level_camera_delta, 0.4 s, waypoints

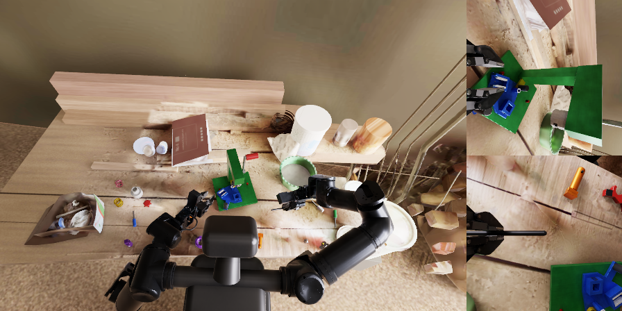R 293 1196 491, -31 95 0, -25 -8 96, 8. L -98 1136 520, 50 42 76, 83 1 -55, 32. Camera 1276, 2 83 56, 100 -2 0

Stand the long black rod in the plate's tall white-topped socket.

R458481537500508523492 L482489476500489500501
